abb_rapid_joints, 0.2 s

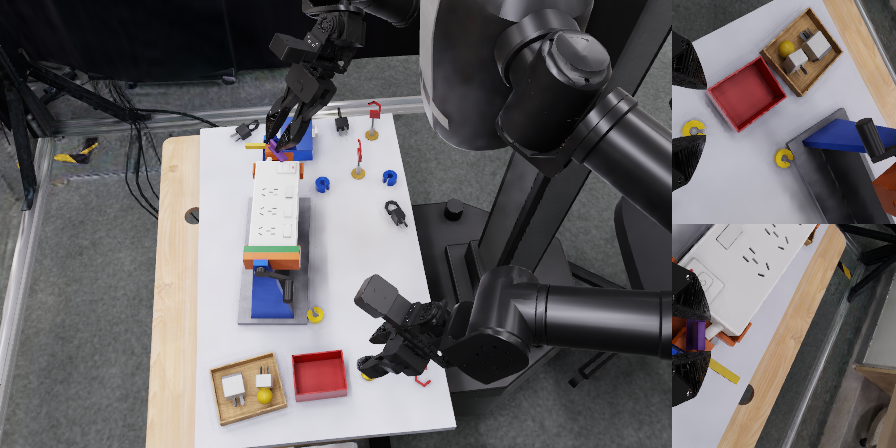R joints 1 -19 14 -144 -58 89 -37, 355 -66 259, 57 31 -76, 51 -86 2, 25. L joints 74 51 40 -139 38 39 -16, 222 356 191, 41 -28 -87, -57 -82 0, 37. Camera 312 724 1192, -5 -53 -85, -99 10 0
T_ROB_R: MoveAbsJ [1.4,-18.8,14.0,-144.3,-58.1,89.4,-36.6], vmax, fine, tool0;
T_ROB_R: g_MoveTo 25.1;
T_ROB_L: MoveAbsJ [74.3,51.5,40.3,-139.0,37.6,39.3,-16.3], vmax, fine, tool0;
T_ROB_L: g_MoveTo 37.4;

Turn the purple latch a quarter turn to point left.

T_ROB_R: MoveAbsJ [8.7,-4.3,16.3,-142.0,-60.4,82.5,-64.3], vmax, fine, tool0;
T_ROB_R: g_MoveTo 14.9;
T_ROB_L: g_MoveTo 37.9;
